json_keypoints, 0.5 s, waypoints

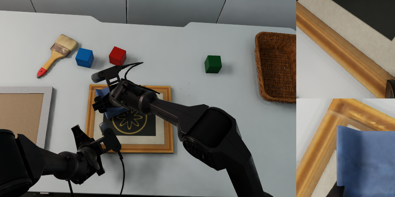R 370 68 46, 34 19 -92, 46 -89 -1, 88. L 214 139 27, 48 10 -87, -74 -49 -46, 0. Camera 3 1 852, 42 -5 -91, 0 -100 6
{"right": {"points": [328.5, 45.7, 156.4, 345.1, 116.5, 46.8, 394.1, 20.5, 45.2]}, "left": {"points": [156.4, 127.2, 131.6, 206.3, 134.2, 22.2, 221.0, 144.0, 31.4]}}

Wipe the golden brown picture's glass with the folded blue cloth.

{"right": {"points": [333.3, -100.7, 146.7, 358.6, -51.6, 35.2, 388.2, -110.3, 35.4]}, "left": {"points": [155.5, 128.1, 125.8, 202.9, 136.1, 15.4, 217.8, 145.9, 24.3]}}
